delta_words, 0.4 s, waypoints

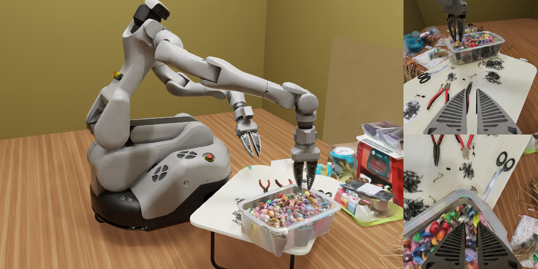R 388 758 1501, 6 100 -1, 100 -6 1, 25. L 237 751 1807, 22 60 -77, -97 4 -24, 20. Base. Head -54 47. Camera 895, 0 34 94, 100 0 0

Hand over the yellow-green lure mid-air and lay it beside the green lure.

R right 13 down 5 near 1 tipaway 1 tipright 1 open 1 L right 0 tipaway 0 open 2 E500500
